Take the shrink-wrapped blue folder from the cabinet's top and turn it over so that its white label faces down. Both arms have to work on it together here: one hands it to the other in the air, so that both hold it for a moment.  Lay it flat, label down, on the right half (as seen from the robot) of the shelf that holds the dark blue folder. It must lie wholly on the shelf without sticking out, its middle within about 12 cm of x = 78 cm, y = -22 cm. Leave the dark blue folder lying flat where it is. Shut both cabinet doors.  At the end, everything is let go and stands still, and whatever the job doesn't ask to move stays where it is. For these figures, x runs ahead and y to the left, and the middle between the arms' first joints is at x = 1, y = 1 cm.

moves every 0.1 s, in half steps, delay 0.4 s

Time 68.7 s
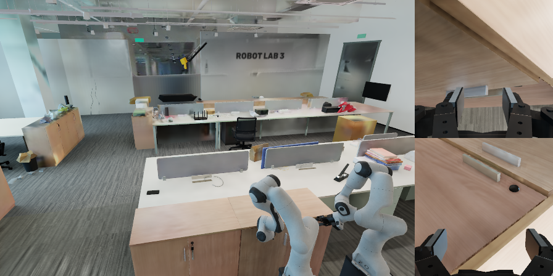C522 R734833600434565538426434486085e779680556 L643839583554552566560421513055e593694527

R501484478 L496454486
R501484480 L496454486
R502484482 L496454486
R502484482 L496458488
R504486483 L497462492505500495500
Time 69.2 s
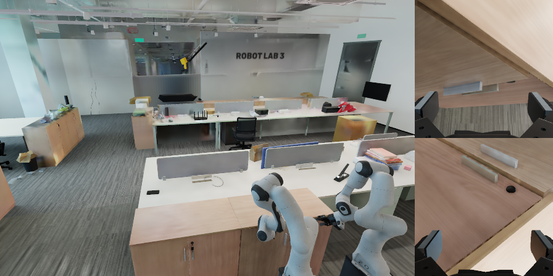C522 R734832599434565538426434486085e779679554 L643836581554552566560421513085e595689524

R502490488 L497466494505500495500
R501494494 L497470494503500496500
L497472494
L497472494
R498504502 L496474497
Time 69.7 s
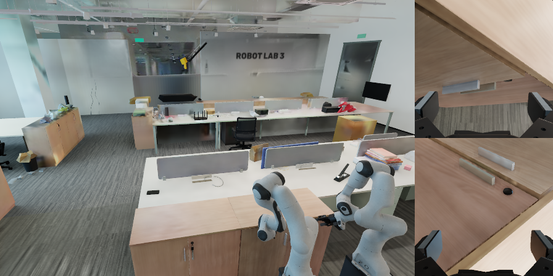C522 R734831596433565537427433486085e779677553 L642833580554552566560421512085e596686522

R498504502 L497480496
R500504502 L500488498
R500504502 L502496500
R500504502
R500504502 L502504502
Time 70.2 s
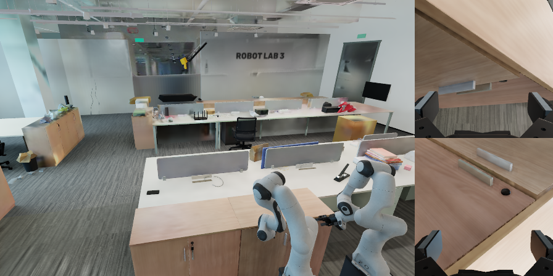C522 R734830596433565537427433486085e779676552 L642830579555550567559420512085e597685520

R500504502 L500506502
R500504502 L500506502
R500504502 L500506502
R500504502 L500506502
R500504502 L500506502
R500504502 L500506502
R500504502 L500506502
R500504502 L503510506500500500460
R500504502 L503516508500500500460
R500504500 L506530513500500500460
R500504500 L509542521500500500460
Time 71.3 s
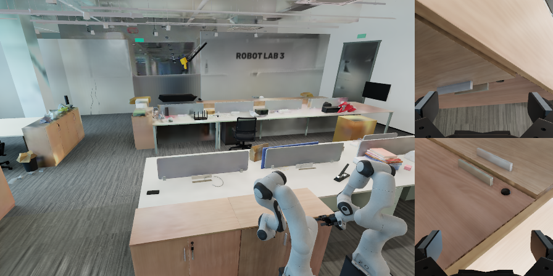C522 R734830596433564537427433486085e779676552 L642829579555550567559420511085e597683519

R500506500 L512560527500500500460
R500504500 L512574531500500502460
R500504500 L510584533501500504473
L511590535501498504487
L509590537
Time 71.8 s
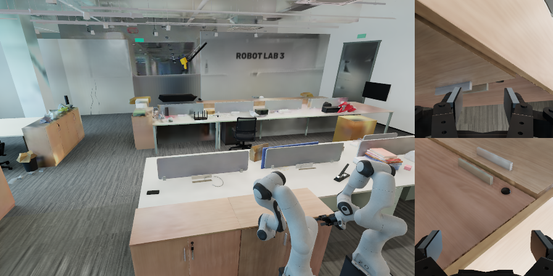C522 R734830596433564537427433486085e779677552 L643831581556549567558419511027e596687522

L507588537499496506500
L503576540499496508500
L499566540499498508499
L494548543499498508499
L488536544499496508499
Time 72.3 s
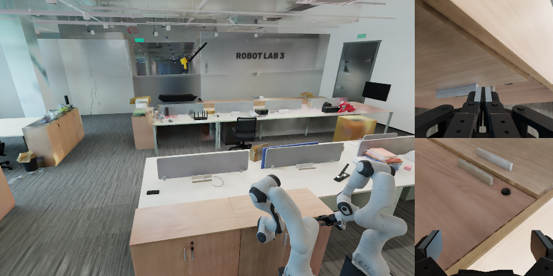C522 R734830596433564537428432486085e779677552 L646842586558548566556418510001e592697529

L487526542499496508499
L487520538499496506499
L490518528497496504499
L493516523497496504499e516506516
L495516523497496504499e516506516
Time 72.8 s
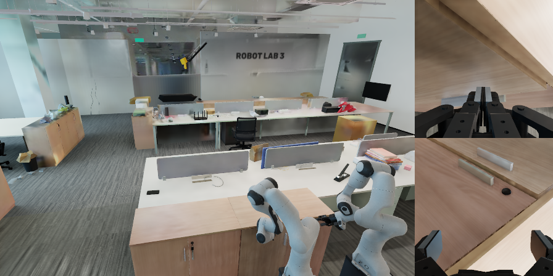C522 R734830596433564537428432487085e779677552 L647848593557548567557419509001e592705533

L494516519497496504499
L493514521496496503499
L491514521496494503499
L491514521496494503499
L489514524497496504499
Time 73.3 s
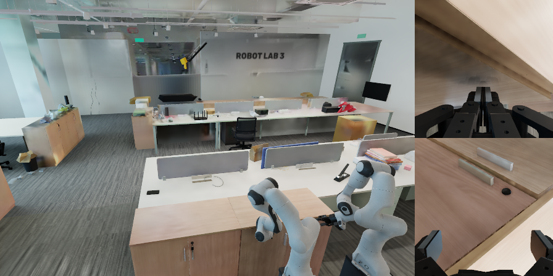C522 R734830596433564537428432487085e779677552 L646849597557548567558419508001e593706535

L489514522497496504499
L490514519497496504499
L490514517497496504499
L490514515497496504499
L490514515497496504499
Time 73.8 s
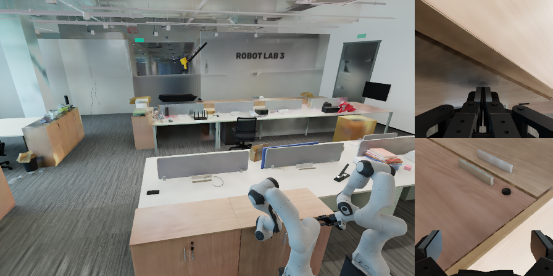C522 R734830596433564537427432487085e779677552 L646849598557548567558419509001e594706535

L490514515496496503499
L492512515498494502499
L492512515498494502499
L492512515
L492510515
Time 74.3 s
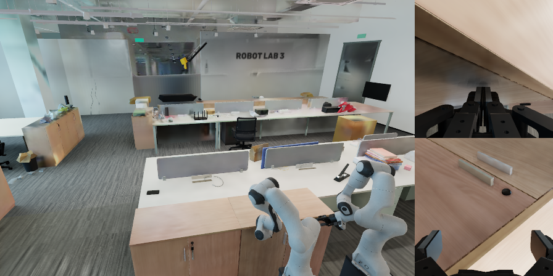C522 R734830596433565537427433486085e779677552 L646849599557549566558419509001e594706536

L500500500500500500499
hold
hold
hold
L500500498
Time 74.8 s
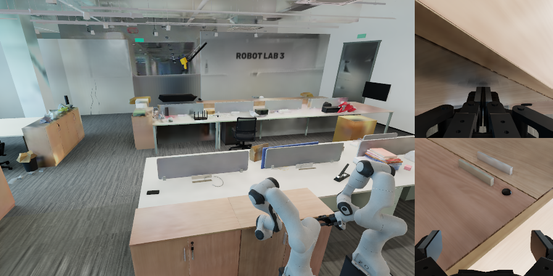C522 R734830596433565537427433486085e779677552 L645850599557549566558419510001e594706536

hold
L501500494
L503500490
L501496478
L502490467
L499476450
L499460434
L495434420502500500540
L488408411504502501540
L486392413506502501540
L489384415506504501540
L496396426506506501540
L504412437504506501540
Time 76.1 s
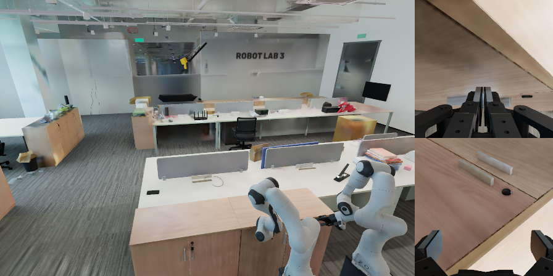C522 R734830596433565537427433486085e779677552 L645848592556550566557419513015e593702533

L510436452502506500536
L513454464502506498524
L516466470501504496513
L515472474501504496500
L515474474501504496500
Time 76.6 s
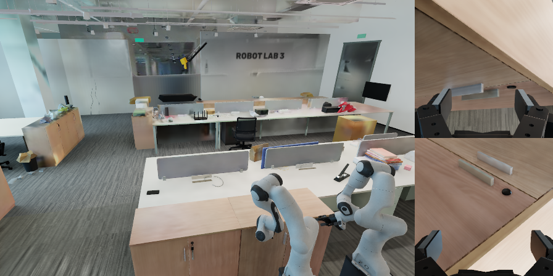C522 R734830596433565537427433486085e779677552 L641836583554551567559420512072e595691525

L515474474501504496500
L511476476
L504480483
L499486492
L498494498
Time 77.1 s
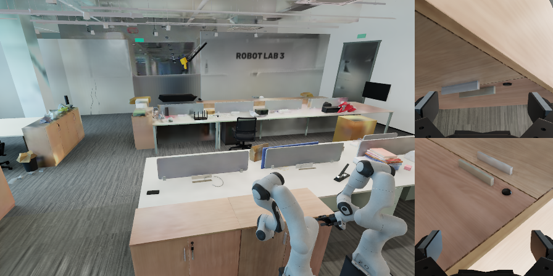C522 R734830596433565537427433486085e779677552 L642833581556550566558419511085e596687523

hold
L503504504
L503506504
L503506504
L500506502
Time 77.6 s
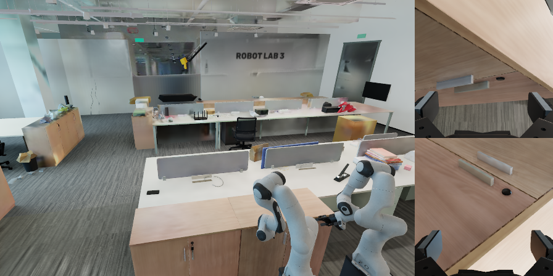C522 R734830596433565537427433486085e779677552 L642831579557549566558419511085e597685521

L500506502
L500506502
L500506502
L500506502
L500506502
L500506502
L500506502
L500506502
L500506502
L500506502
L500504502
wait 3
